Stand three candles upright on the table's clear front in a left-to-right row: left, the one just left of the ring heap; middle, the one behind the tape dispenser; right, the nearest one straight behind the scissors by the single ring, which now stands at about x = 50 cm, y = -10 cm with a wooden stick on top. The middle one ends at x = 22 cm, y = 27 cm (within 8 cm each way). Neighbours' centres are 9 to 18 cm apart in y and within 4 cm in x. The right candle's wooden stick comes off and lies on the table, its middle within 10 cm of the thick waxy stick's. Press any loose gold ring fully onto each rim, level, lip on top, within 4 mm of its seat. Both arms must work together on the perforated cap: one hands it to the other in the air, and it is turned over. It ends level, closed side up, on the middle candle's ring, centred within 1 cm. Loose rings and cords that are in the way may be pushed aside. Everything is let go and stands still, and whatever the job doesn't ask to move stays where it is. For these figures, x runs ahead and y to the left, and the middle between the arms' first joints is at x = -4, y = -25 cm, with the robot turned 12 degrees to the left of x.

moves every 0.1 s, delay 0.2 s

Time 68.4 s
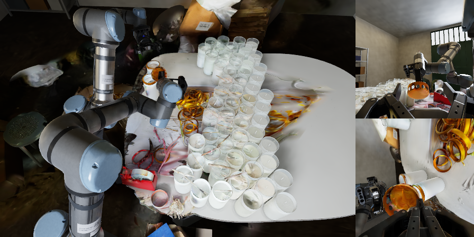C555 R479697449474555579501582443004 L468679481533476409406499466088

R490464517530499510497
R493478509519499506497
R495487505511499504497
R497493502506499502497
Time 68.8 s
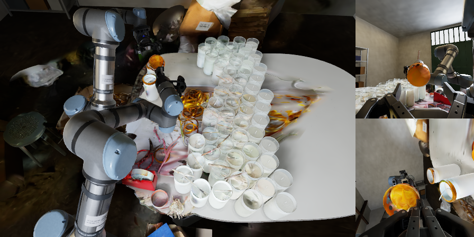C555 R476685456470522593490596474004 L468679481533476409406499466088

R498496501503499501497
R499497501
R500498501
hold
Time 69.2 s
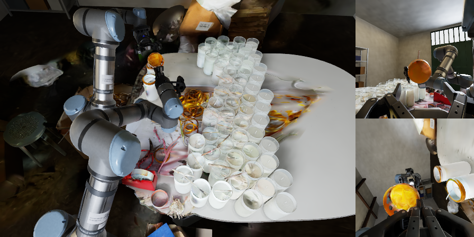C555 R475683457468515594488597481004 L468679481533476409406499466088

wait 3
L501499495
L503498489
L508494475
L513491461
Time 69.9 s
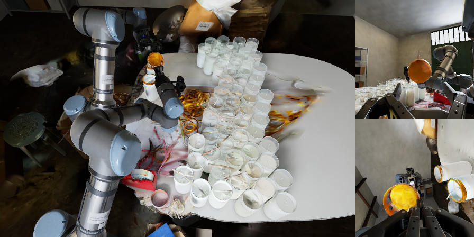C555 R475683457468514594488598481004 L468679481533476409406499466088

L517489453
L518488448
L516490454
L513491461
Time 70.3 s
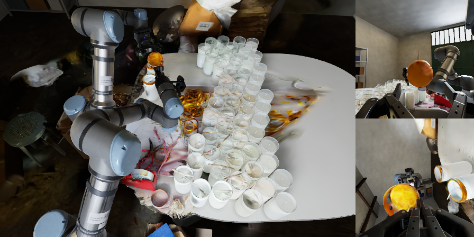C555 R475683457468514594488598481004 L471677473533476409406499466088

L511493468
L510494473
L508494477
L507495479
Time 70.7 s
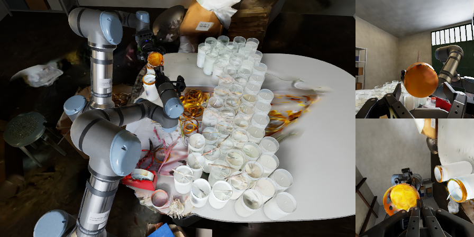C555 R475683457468514594488598481004 L474675463533476409406499466088

L505496485
L504497490
L502498494
L501499497
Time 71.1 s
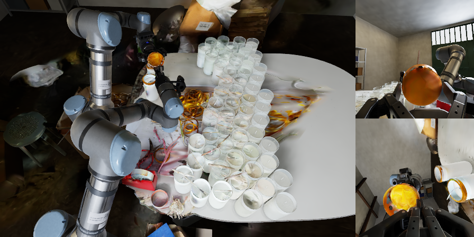C555 R475683457468514594488598481004 L476674458533476409406499466088

L501500498500500499473
L501500498500500500473
L500500499500500500473
hold
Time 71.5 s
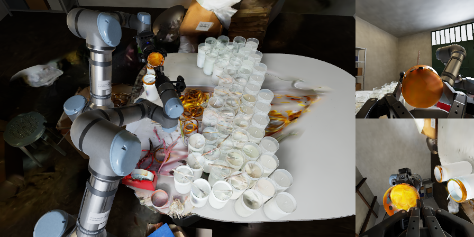C555 R475683457468514594488598481004 L476673457533476409406499466088

L500500499500500500481
L500500499500500500481
L500500499500500500481
hold
R500500500500500500519
R500499499500500500519
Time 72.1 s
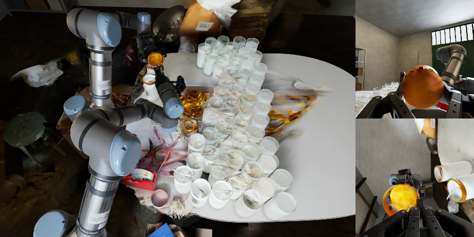C555 R475683457468514594488598481004 L477673457533476409406499466079

R500499499500500500519
R500499499500500500519
R502498494500500500512
R504497488
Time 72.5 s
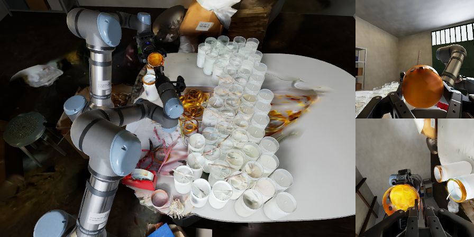C555 R475683457468514594488597481017 L477673457533476409406499466079

R512495472496501499500 L498501505
R520493458492501498500 L496503510
R533491439481503496500 L493506515501500500490
R544489425471504494500 L491509520503500501490
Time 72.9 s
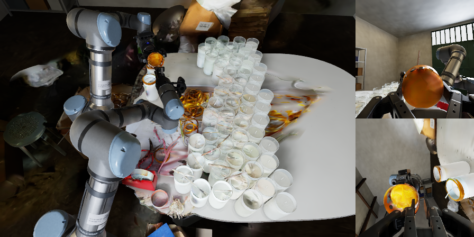C555 R476683454468515594488597480023 L477673457533476409406499466079

R553488413462505492500 L491512519510497507490
R558489405457506491500 L492513518517494512490
R557490398453506490500 L492515516527490519490
R556491391450506490500 L492517514535486524490
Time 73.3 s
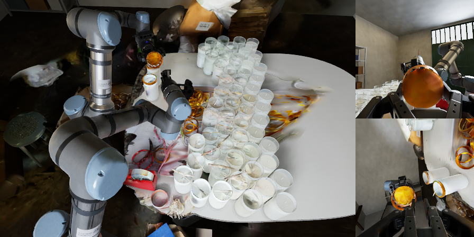C555 R486680439473536589491592461023 L475675461534479408406499466079

R549492383450506490500 L491520514540484528490
R541494375451506490500 L490521514543482530490
R527497370458505492500 L490522515545481531490
R513500370466504493500 L489522516546481531490
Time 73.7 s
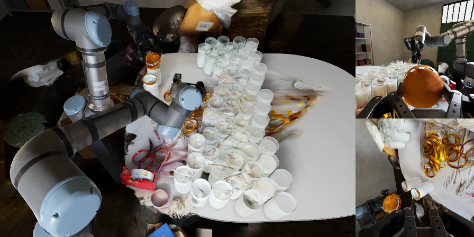C555 R500679417481567572494572431023 L472679464543511410410492456079

R498505374473503495500 L489523516546481531490
R488509378478502496500 L489523516547481531490
R480514381481502496500 L490522514545481530490
R476516383483502497500 L490522513543482528490
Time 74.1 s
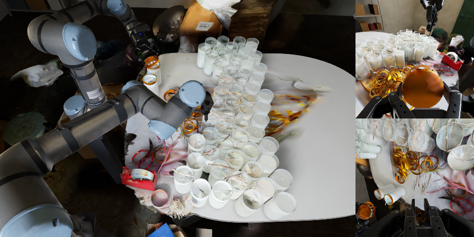C555 R504679386489587548495547412023 L470685467546554429420490441079

R473517385484502497500 L492519512536484524490
R472517385484502497500 L493517510530487520490
R472518386484502497505 L492523509526487521490
R472518386484502497505 L491530509524487524490
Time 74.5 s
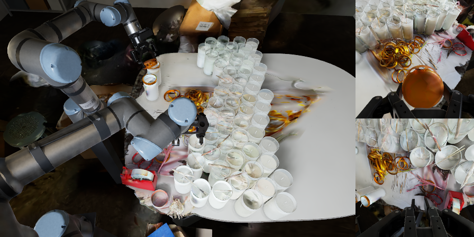C555 R499683358492594534494534406023 L467691469536584460431495427079

R472518386484502496506 L489539508523486528490
R472518386484502496506 L489545507524484531490
R471517386484502496500 L491540506520486527490
R471517387484502497500 L493534504517489522490
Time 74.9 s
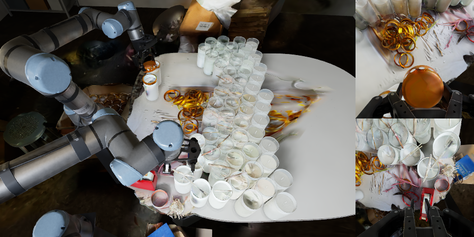C555 R493687330495598521493521402026 L465698471521596482440498420079

R474516396485502497500 L495523503511492514490
R476515406487502498500 L497514502507496508490
R481511426490502498500 L499508501503498504490
R486509444492501499500 L500505501
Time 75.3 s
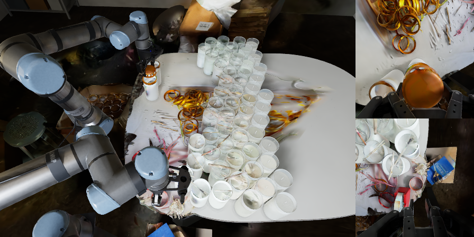C555 R486691304498600508492508401028 L463706472503600498448499414079

R491505464495501499500 L500503501
R495503479497500499500 L500502501
R497501489
R498501495
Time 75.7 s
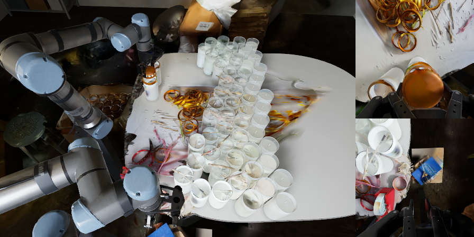C555 R482693289499600501491501400028 L463707472501600500449500414079

R499500498
hold
hold
hold
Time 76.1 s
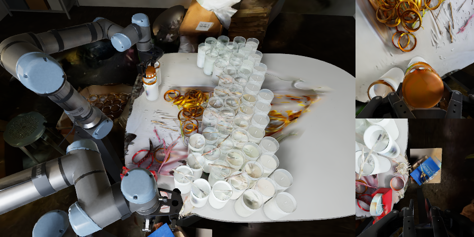C555 R482694287500600500491500400028 L463708472500600499449500414079

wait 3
L500504500
L500508500
L499515500
L499521500
L499522500
L499521500
L499518499
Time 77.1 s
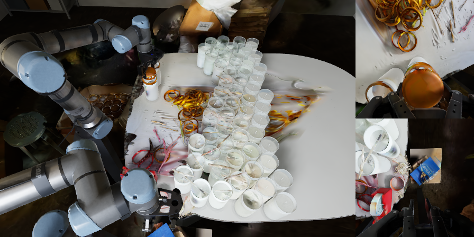C555 R482694287500600500491500400028 L463711472500600499450500414079

L499515499
L500510499
L500507499
L500504500500500500514
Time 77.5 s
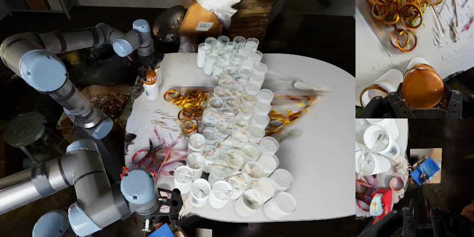C555 R482694287500600500491500400028 L463715472500600499450500414079

L500503500500500500509
L500502499500500501509
L500502499500500501509
L499501499500500501508
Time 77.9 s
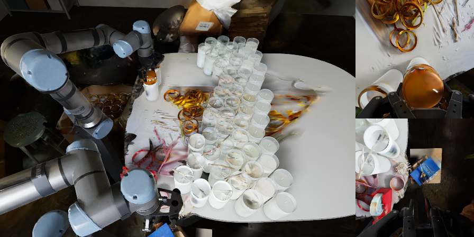C555 R482694287500600500491500400028 L463716472500600500450500414080

hold
hold
hold
L500494499
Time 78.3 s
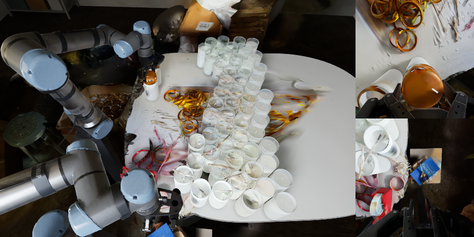C555 R482694287500600500491500400028 L462717472500600500450499414088

L500488499
L501476500
L501465500
L503460497500499499500
L505458493
L514468478500497499500
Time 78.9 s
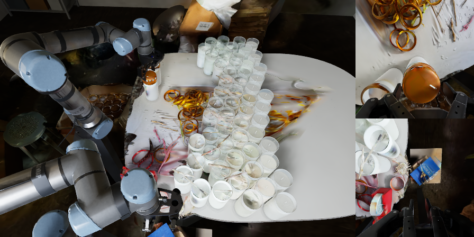C555 R482694287500600500491500400028 L462712472499600499450499414088

L522479465501495499500
L535489444501492500500
L544496429501490500500
L552500416500488500500
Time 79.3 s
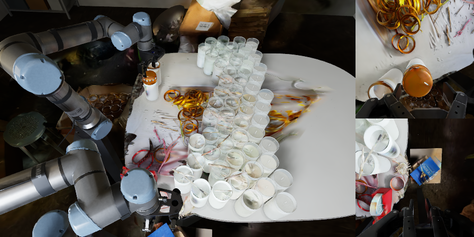C555 R482694287500600500491500400028 L465705468500600499452499413088

L556503408500487500500
L559504404500486500500
L561505401500486500500
L561505400500486500500
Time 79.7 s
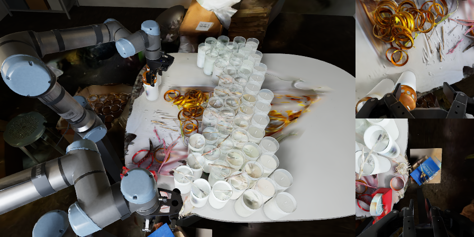C555 R482694287500600500491500400028 L477704449500600500460500408088

L561505399500486499500
L561505399500486499500
L561505399500486499500
L561505399500486500500
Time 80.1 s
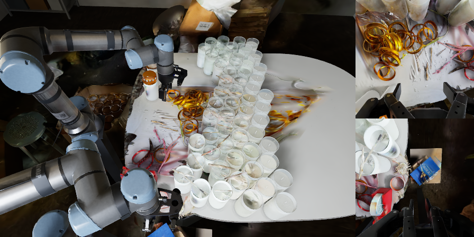C555 R482694287500600500491500400028 L492705426500600500471500404088

L562505399500486500500
L561506400500486500500
L560506400500486500500
L553509410500488500500
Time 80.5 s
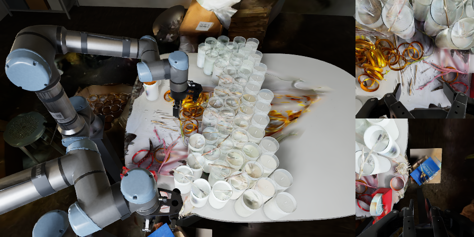C555 R482694287500600500491500400028 L506707402500600500482500402088

L547512420500489500500
L536521439500492500500
L527529454500495500500
L519531469
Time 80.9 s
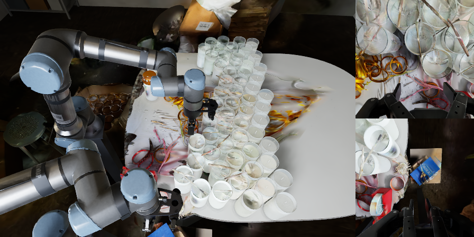C555 R482694287500600500491500400028 L520709380500600500493500400088

L513531480
L508523488
L505515493
L502509496
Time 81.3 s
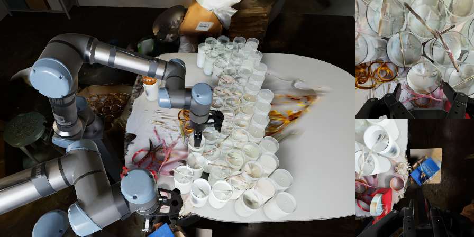C555 R482694287500600500491500400028 L525715371500600500496500400088

L500505498
L500503499
L500502499
hold
